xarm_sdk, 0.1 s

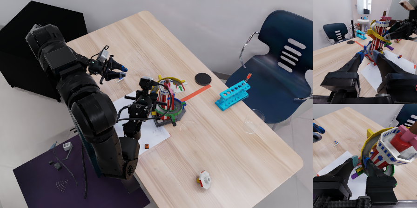R 287 21 159, 62 59 -52, 69 -72 1, 13. L 257 165 166, 71 -70 -6, -70 -71 2, 20. Camera -98 -572 1094, 33 47 -82, 83 -56 1
right.set_servo_cartesian([286.7, 21.0, 159.0, 178.8, -58.8, 44.6])
right.set_gripper_position(119)
left.set_servo_cartesian([256.8, 165.1, 166.1, 158.3, -86.2, -22.9])
left.set_gripper_position(184)

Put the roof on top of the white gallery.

right.set_servo_cartesian([285.4, 19.0, 161.3, 178.7, -59.1, 44.6])
right.set_gripper_position(165)
left.set_servo_cartesian([257.0, 165.2, 166.3, 158.7, -86.3, -23.3])
left.set_gripper_position(194)
